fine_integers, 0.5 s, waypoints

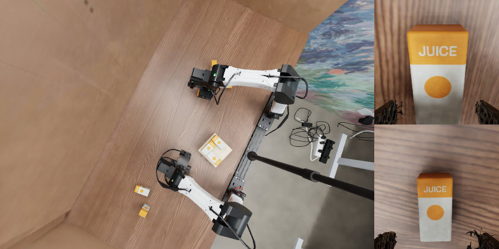R 385 -186 85, 10 2 -99, 21 -98 0, 61. L 328 243 44, 3 1 -100, -100 -8 -3, 60. Camera 366 72 964, 3 -6 -100, -90 -44 0
38520,-18596,8503,-31096,-3353,-1655,6112,32794,24285,4378,-22851,21179,-316,6041

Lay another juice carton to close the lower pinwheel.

38524,-18621,8503,-31104,-3354,-1656,6172,32882,24198,2132,-23164,21228,3,6108
